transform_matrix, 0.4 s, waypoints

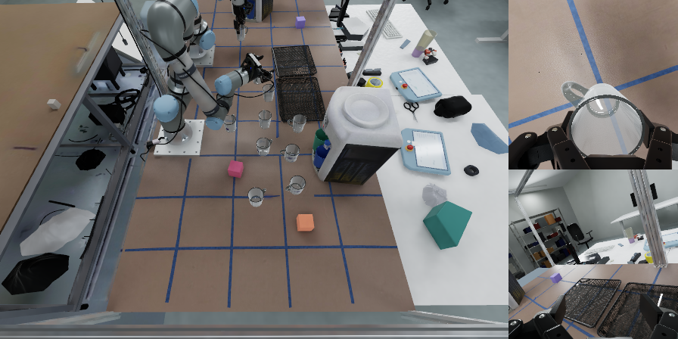R 492 -122 285, 70 70 -16, 61 -70 -37, 87. L 317 487 114, 0 0 -100, -34 -94 0, 73. Camera 432 -1123 1004, -2 48 -88, 100 0 -2
right matrix: 0.374 0.612 0.697 0.492 -0.159 -0.697 0.699 -0.122 0.914 -0.372 -0.163 0.285; gripper: 0.087
left matrix: 0.942 -0.337 0.000 0.317 -0.337 -0.942 0.000 0.487 0.000 0.000 -1.000 0.114; gripper: 0.073

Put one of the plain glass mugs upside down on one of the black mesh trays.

right matrix: 0.309 0.640 0.703 0.492 -0.189 -0.683 0.705 -0.114 0.932 -0.351 -0.090 0.282
left matrix: 0.942 -0.336 0.002 0.318 -0.336 -0.942 0.000 0.487 0.002 0.000 -1.000 0.123; gripper: 0.033
